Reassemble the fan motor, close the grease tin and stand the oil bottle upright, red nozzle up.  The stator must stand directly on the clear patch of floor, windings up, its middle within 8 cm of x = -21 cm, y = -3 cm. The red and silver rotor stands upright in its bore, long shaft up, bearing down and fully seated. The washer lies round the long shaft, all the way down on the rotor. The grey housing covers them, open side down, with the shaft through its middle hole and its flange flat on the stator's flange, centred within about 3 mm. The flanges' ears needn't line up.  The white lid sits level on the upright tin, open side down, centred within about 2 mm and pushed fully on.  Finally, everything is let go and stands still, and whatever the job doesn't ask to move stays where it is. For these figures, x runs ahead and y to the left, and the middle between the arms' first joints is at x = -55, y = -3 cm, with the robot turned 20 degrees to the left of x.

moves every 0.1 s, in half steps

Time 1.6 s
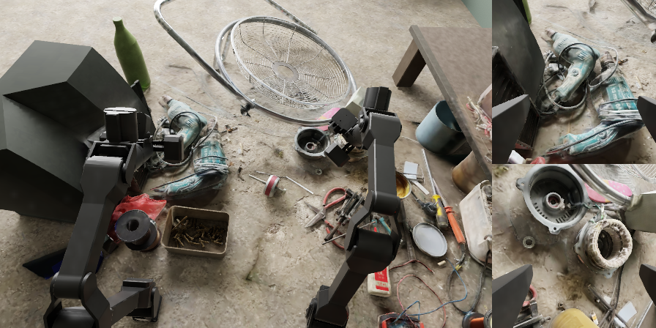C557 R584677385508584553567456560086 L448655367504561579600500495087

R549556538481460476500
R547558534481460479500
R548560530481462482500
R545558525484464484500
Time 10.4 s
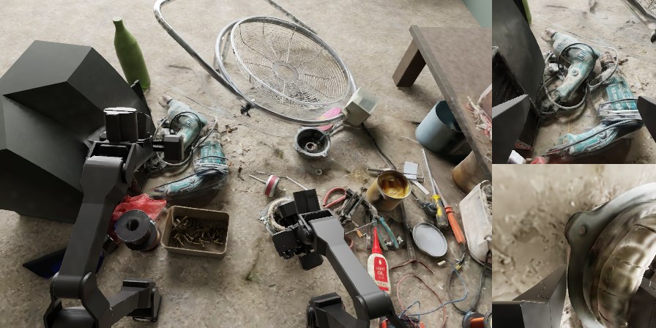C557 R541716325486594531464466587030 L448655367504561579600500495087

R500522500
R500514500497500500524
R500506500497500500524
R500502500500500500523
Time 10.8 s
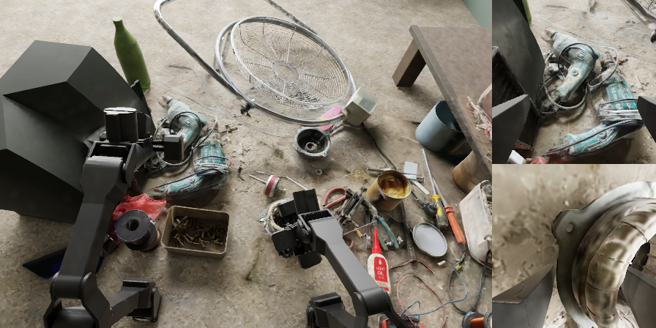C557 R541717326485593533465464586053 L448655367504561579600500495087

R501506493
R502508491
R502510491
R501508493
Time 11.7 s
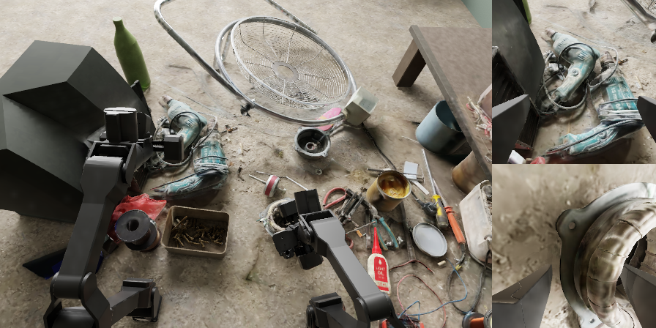C557 R542712324486594532465465587054 L448655367504561579600500495087

R509384476
R505382488
R500426500
R500476500
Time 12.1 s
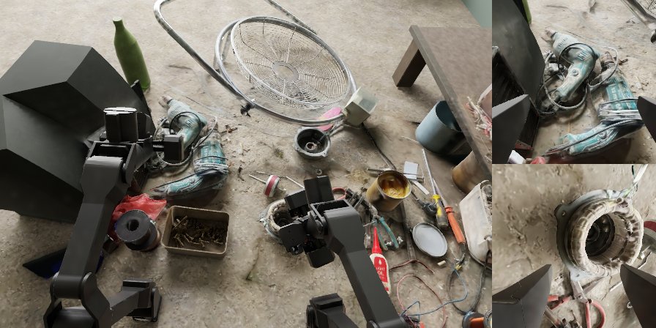C557 R543694321486594532465465587054 L448655367504561579600500495087

hold
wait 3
R501500498499504502500
R503498500497510503500
R504496498498514506500
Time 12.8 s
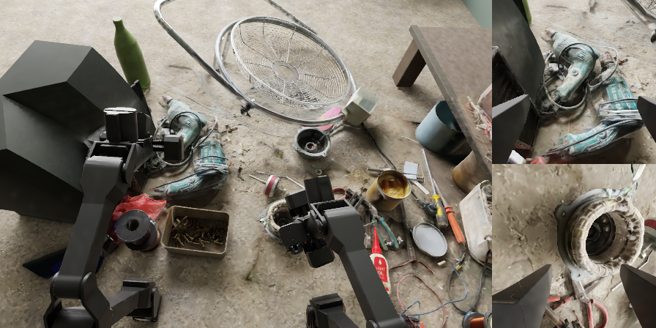C557 R543694321486594532467465588054 L448655367504561579600500495087

R506494500499520507500
R507494501498524509500
R507492501497530510500
R510490501495534512500
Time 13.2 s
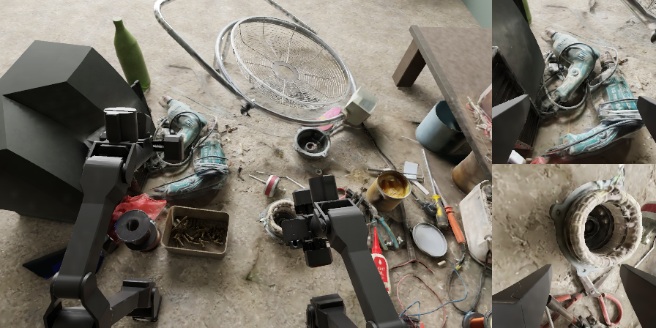C557 R544693322486594532486466593054 L448655367504561579600500495087

R511492499494538513500
R513490500496540515500
R513488500496544515500
R514488499494546516500
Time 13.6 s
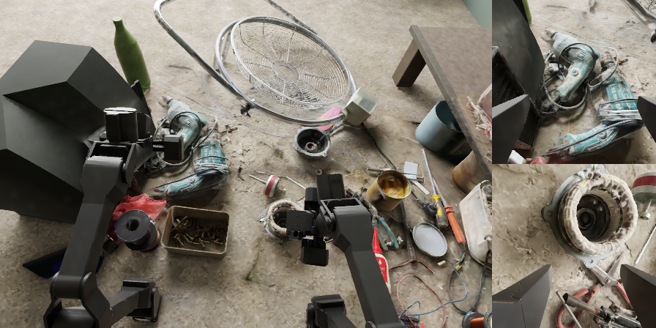C557 R547691322486593533516470594054 L448655367504561579600500495087

R514486499495550519500
R516486500495554519500
R516486500495556519500
R517484499493558520500
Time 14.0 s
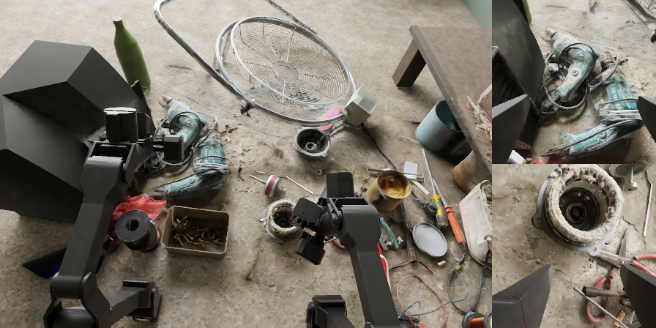C557 R549689322486593534548476584054 L448655367504561579600500495087

R515484497493560523500
R517484499495560522500
R517484496493562523500
R517484496492564525500
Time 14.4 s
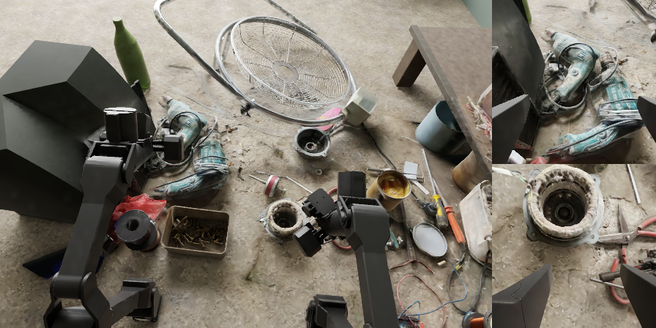C557 R553686321486593535584492553054 L448655367504561579600500495087

R517484496492564525500
R517484496493564523500
R517482496493564523500
R517482496492564525500
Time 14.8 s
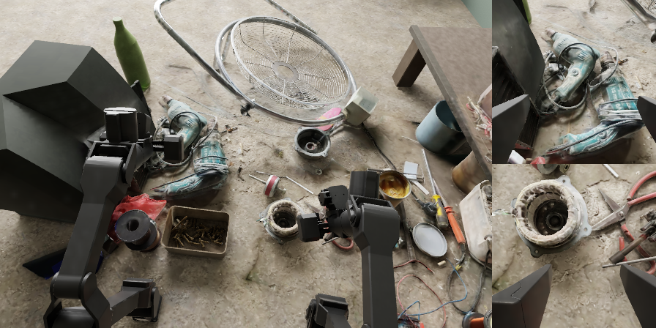C557 R557682320487592536599509512054 L448655367504561579600500495087

R517482496494566526500
R516484493494566526500
R516484493494564526500
R515484494494564526500
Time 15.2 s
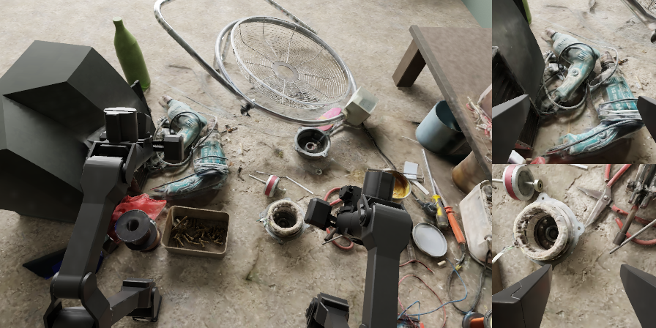C557 R560680319487592537593524472054 L448655367504561579600500495087

R514482493495562525500
R512482492495560525500
R514484493495558525500
R512484495495558525500
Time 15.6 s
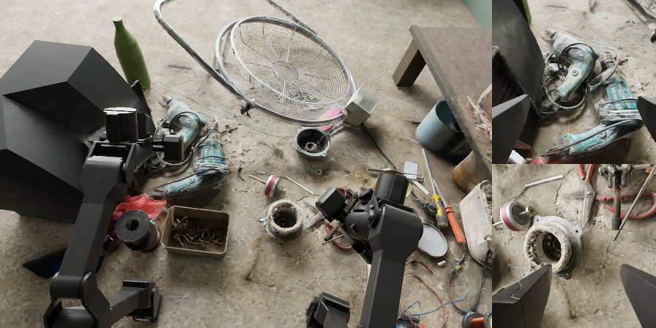C557 R563676318487591539565537433054 L448655367504561579600500495087

R511484493495556522500
R511486493495552522500
R511486493498550521500
R511488493496548520500
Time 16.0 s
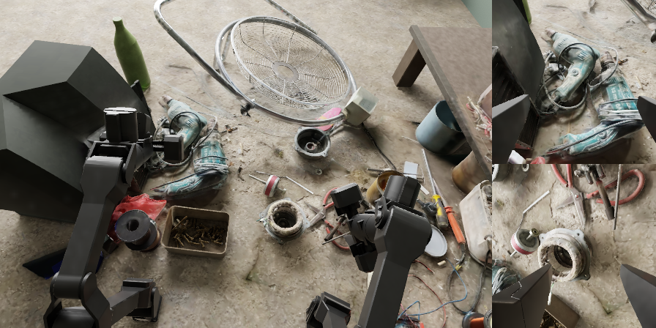C557 R565674316488591540531542415054 L448655367504561579600500495087

R510486495497544519500
R508488494497542519500
R507490495499538517500
R507490495497534516500
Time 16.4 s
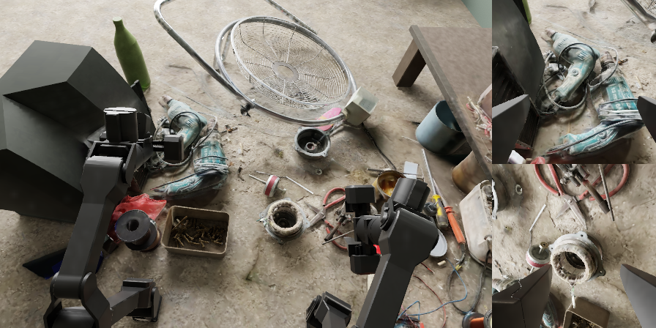C557 R567672315488590542501542409054 L448655367504561579600500495087

R507490495497530513500
R505492497498528512500
R504494498499522510500
R504496498499518507500
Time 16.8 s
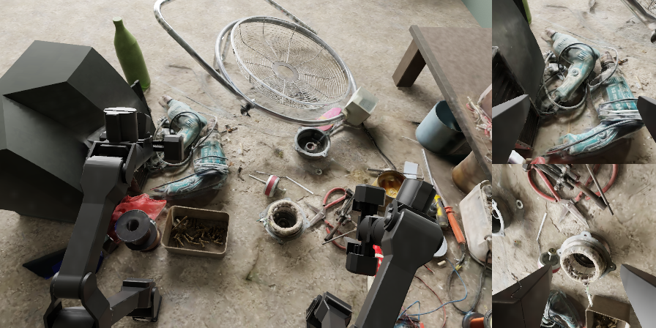C557 R568670315488590542482540410054 L448655367504561579600500495087

R503496497500512506500
R501496498500508503500
hold
hold
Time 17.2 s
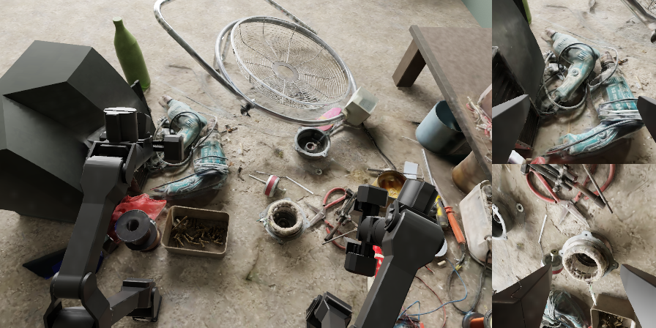C557 R568670314488590542478539411054 L448655367504561579600500495087

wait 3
L502500501
L508504506497498495500
L518508510493498489500
L524512515490496484500
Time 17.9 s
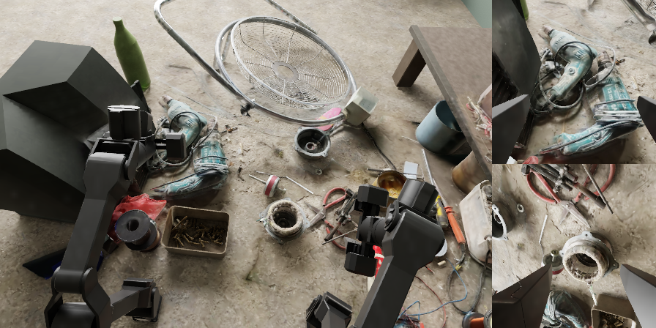C557 R568670314489590543478540411054 L450656368506563577600496496087

L531516519486494480500
L542520525482492477500
L548526527479488475500
L554532530476488472500
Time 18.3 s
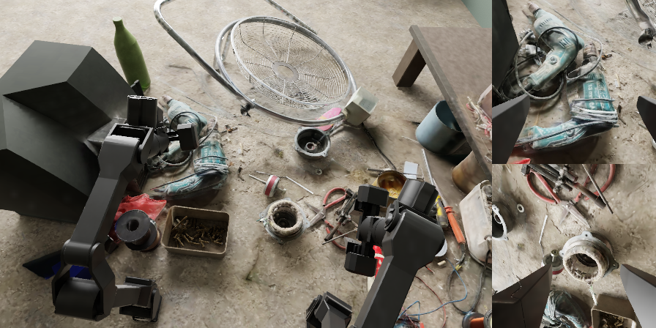C557 R568670314489590543477540411054 L458660373511571569598480504087

L561536528473486470500
L566540527470482470500
L573546525469480471500
L576550522468478473500
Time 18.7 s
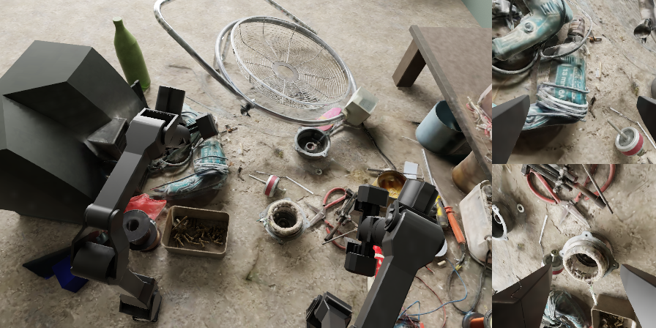C557 R568670314489590543477540411054 L472669378518581555590464523087

L581556519464476475500
L583558513464474478500
L583562507463474479500
L581566503463472482500
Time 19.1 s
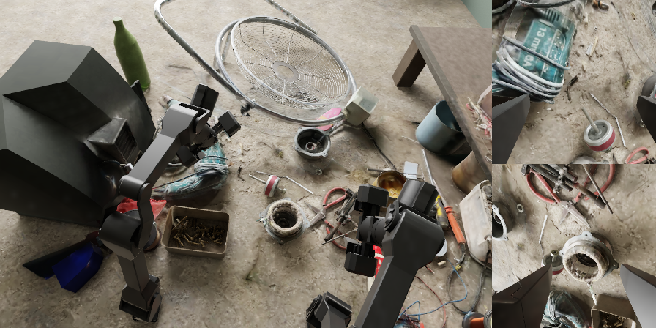C557 R568670314489590543477539411054 L486679380522589540580460545087

L581568497463472487500
L577568492465472492500
L573566488467470493500
L565564485470472495500
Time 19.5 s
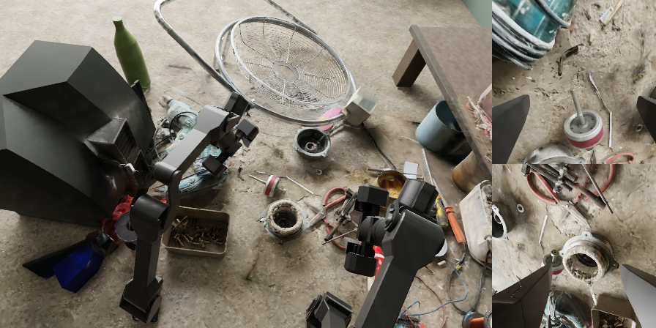C557 R568670314489590543477540411054 L503694379521596520564471571087

L561560481471474497500
L554554480474476499500
L548550480477480502500
L538542483482482503500
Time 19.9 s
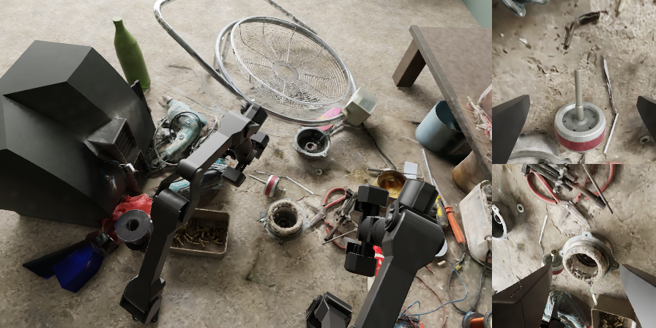C557 R568670314489590543477540411054 L514705375518598507552485584087

L531534485486484501500
L522526487490488502500
L512514492494494500500
L505506497
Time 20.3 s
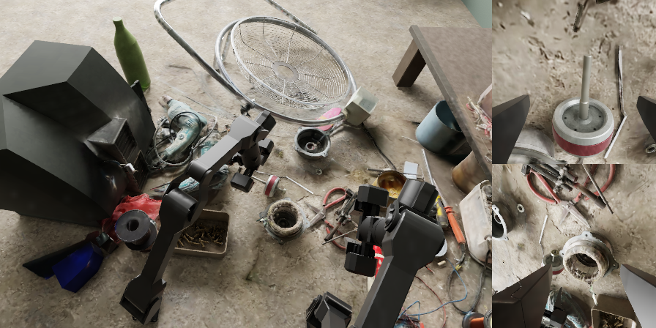C557 R568670314489590543477540411054 L517709372516599502546491588087

hold
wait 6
L504508501500500500483
L509514502500500500483
L509520502500500500479
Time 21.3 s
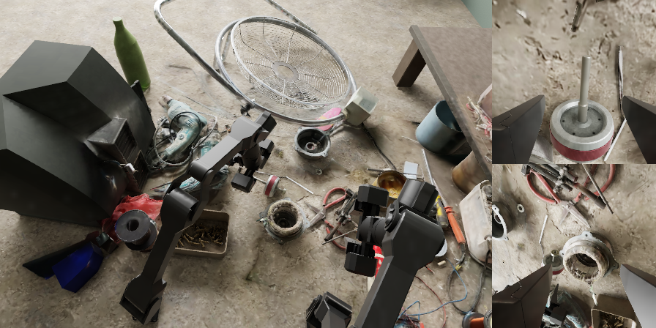C557 R568670314489590543477540411054 L518711373516599502546491588062

L509522502502500501491
L509520502502502501481
L507520501
L504520501500500500489
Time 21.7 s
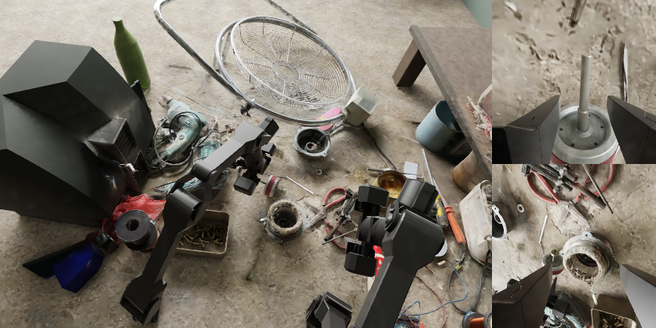C557 R568670314489590543477540411054 L520715373516599502547491588040

L504522501
L504522501500500500493
L504524501
L503514500500500500462
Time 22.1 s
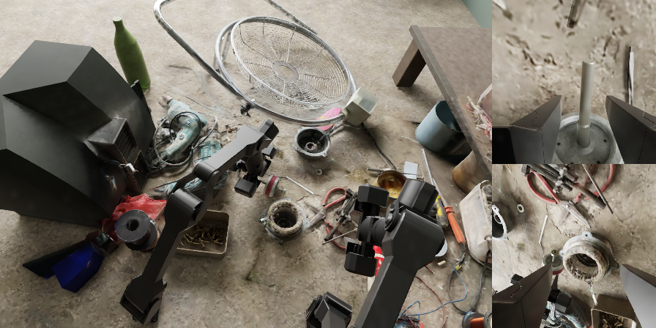C557 R568670314489590543477540411054 L521720373516599502547491588028

L499504502500500500465
L500500500500500500480
L500498500500500500495
L500498500500500500495
L500500503500500500495
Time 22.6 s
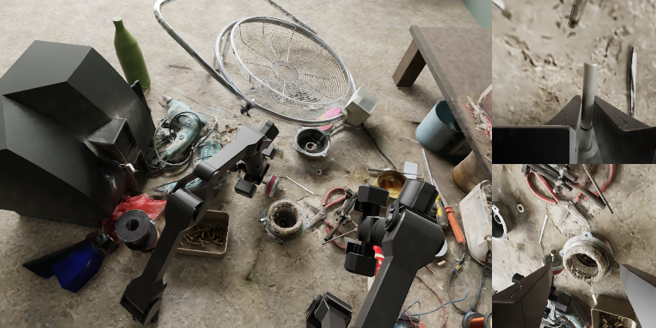C557 R568670314489590543477540411054 L521720373516599502547491588006

L503472497
L504446493
L505432488
L506428490
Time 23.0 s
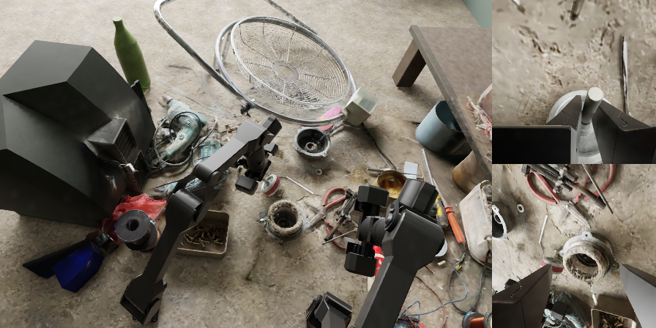C557 R568670314489590543477540411054 L521712372515599501547492588005

L504456495
L503480500
L500494500
L502496501
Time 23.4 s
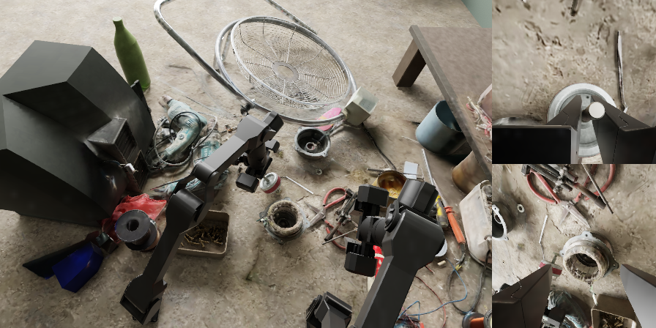C557 R568670314489590543477540411054 L521708371515599501547492588005

L502496501
L502496501
L502494501
hold
hold
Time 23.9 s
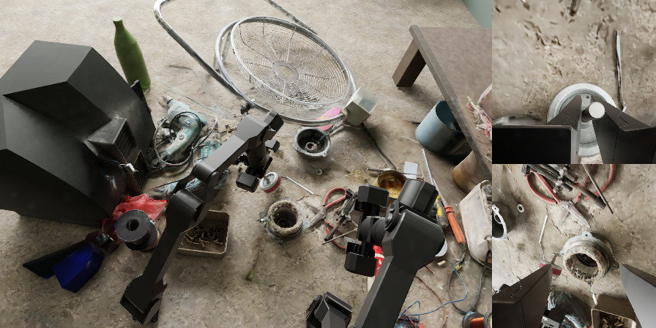C557 R568670314489590543477540411054 L521708371515599501547492588005

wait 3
L505476488510512495495
L510452479518526491495
L513438475523534488495
L513438475523534491495
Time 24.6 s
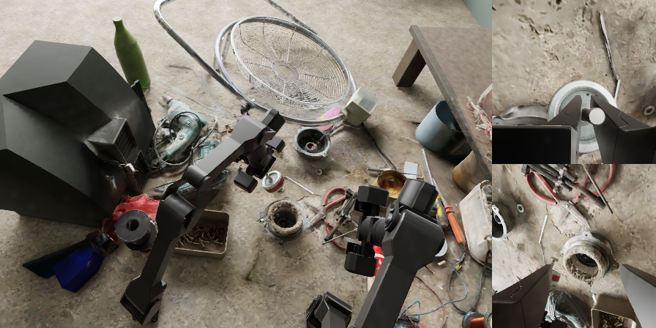C557 R568670314489590543477540411054 L523698368522597509560479577005

L511440475525532492495
L512440476525532492495
L512442476525532492495
L512442476524532494495
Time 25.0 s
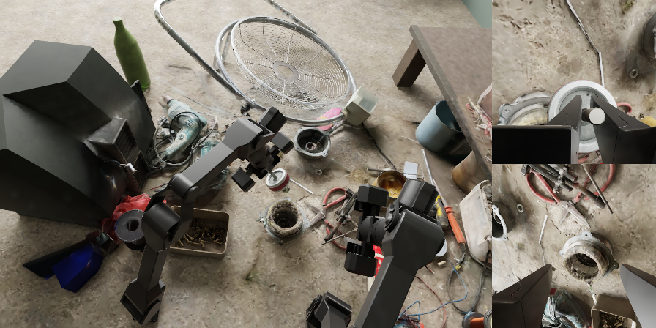C557 R568670314489590543477540411054 L526686363531593519574464557005

L511452478524532497495
L511460475523534498495
L512472476523534501495
L512476476523534501495
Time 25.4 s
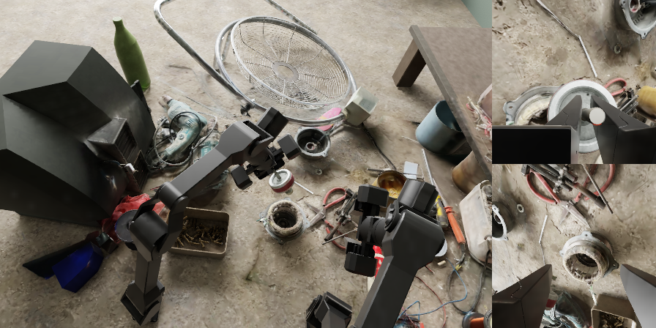C557 R568670314489590543477540411054 L528678358538589524584455532005

L511482478523534501495
L510488479522536505495
L511490481522536505495
L512492479522534505495
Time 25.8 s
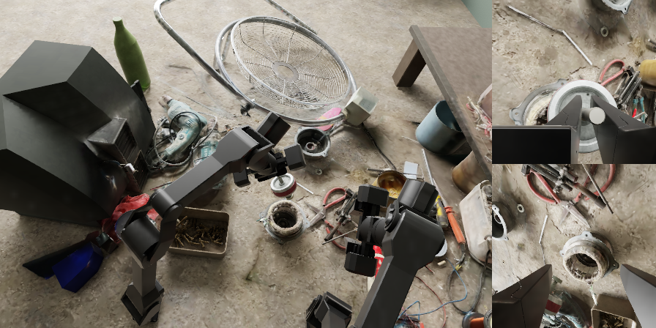C557 R568670314489590543477540411054 L530676354543586527589454503005

L511496481522534505495
L511500481520534507495
L511502481522534508495
L512502479522534508495
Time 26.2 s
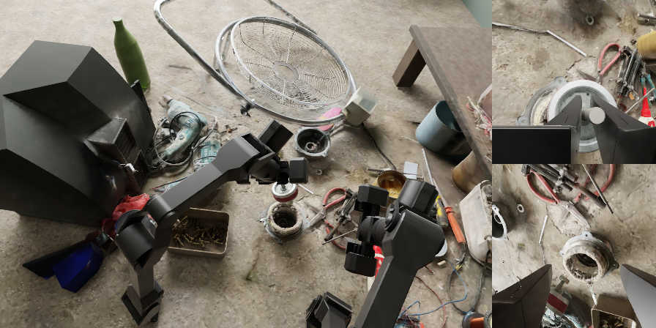C557 R568670314489590543477540411054 L532676350547584528588459475005

L512502479522536508495
L511504481522536508495
L511508481522534508495
L510508482520532507495
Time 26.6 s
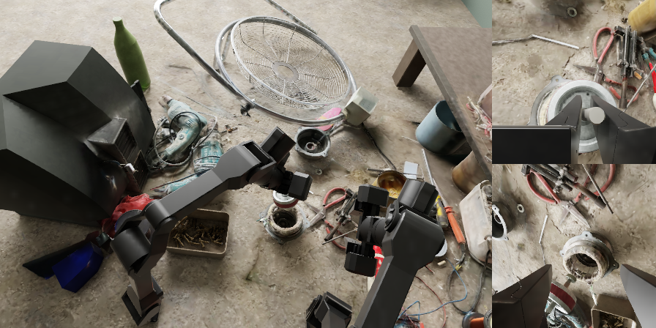C557 R568670314489590543477540411054 L534677345549583527580469449005

L507504488512520505495
L506504490512518505495
L506502490515522504495
L507506488513522506495
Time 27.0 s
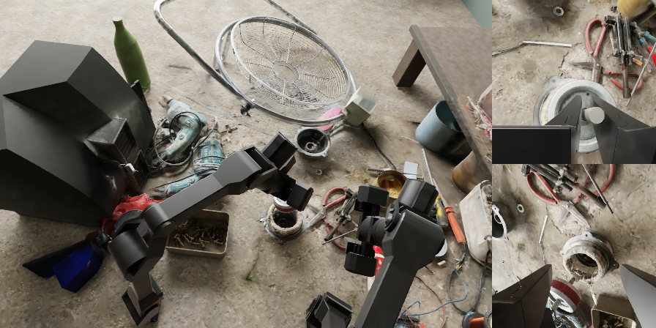C557 R568670314489590543477540411054 L535678343551582527572476435005

L506506490513520506495
L506506490512518505495
L506504490512518505495
L504502493510514503495
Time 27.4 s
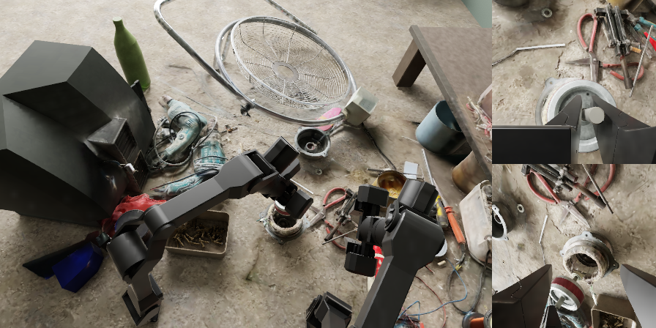C557 R568670314489590543477540411054 L536679341552581526564483425005

L504502493509514502495
L505502494509514502495
L505504494510514503495
L504502493510512503495
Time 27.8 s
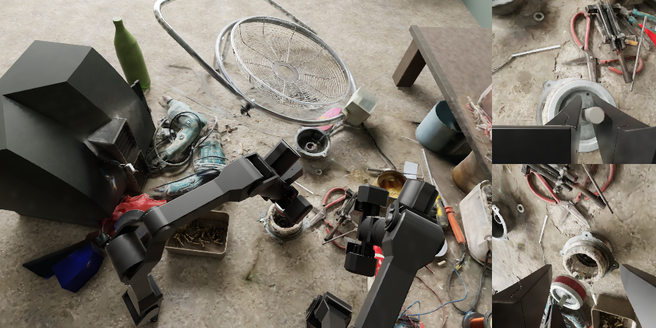C557 R568670314489590543477540411054 L537679339553581525556489418005

L504504493510512503495
L503502497506508502495
L503502497506508502495
L504502495507510501495
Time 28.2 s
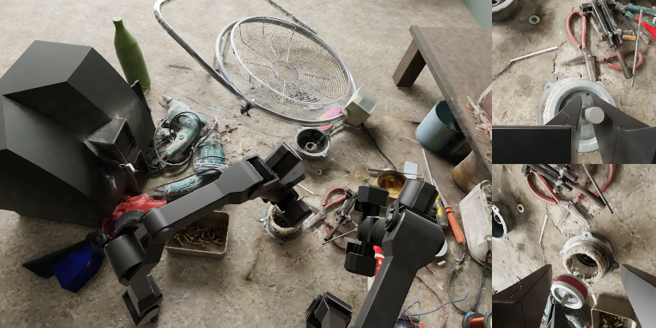C557 R568670314489590543477540411054 L538680338554580525550493414005

L504506493509514502495
L505504491510514503495
L504504493510514503495
L504502495506508502495
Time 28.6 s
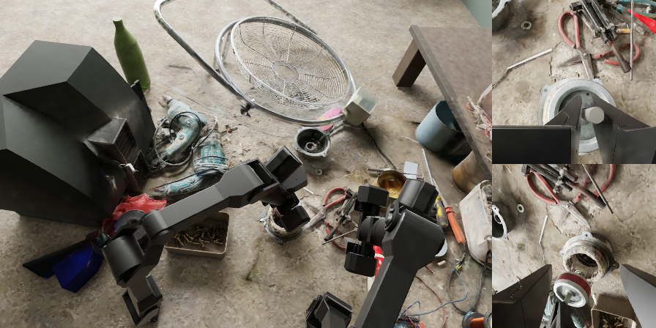C557 R568670314489590543477540411054 L538680336555580524541499409005

hold
hold
hold
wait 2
L502510504
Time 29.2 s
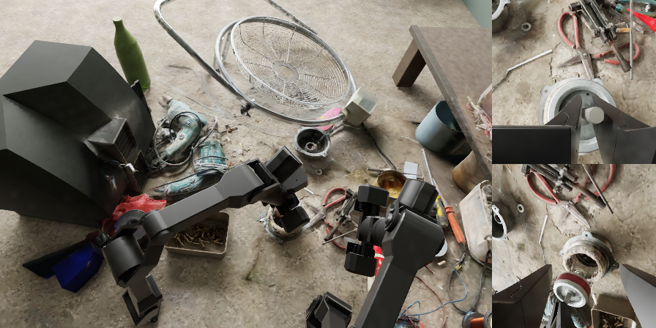C557 R568670314489590543477540411054 L539680336555580525541500409005

L505520504499500504495
L505526504
L503526503498500506495
L504524501
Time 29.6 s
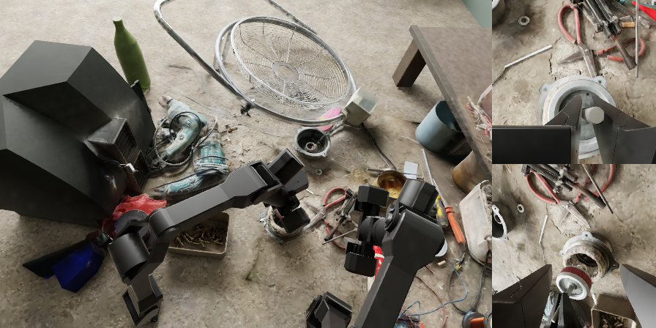C557 R568670314489590543477540411054 L539685337553582524541500409005

L504524501497500503495
L502526501
L500524503
L501526498
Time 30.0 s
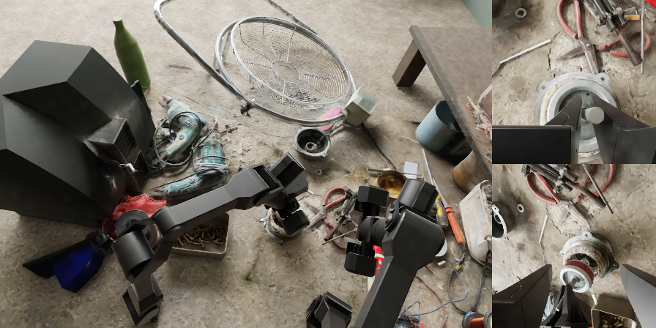C557 R568670314489590543477540411054 L540689337552582523541500409005

L501526498
L500526500
L500526500
L500516500
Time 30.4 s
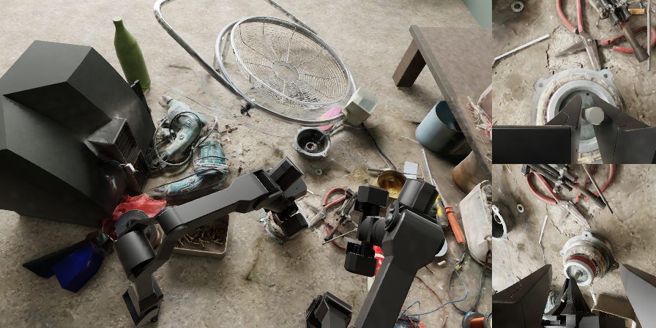C557 R568670314489590543477540411054 L540694338552582523541500409005

L501514498
L500516500
L500516500
L500516500
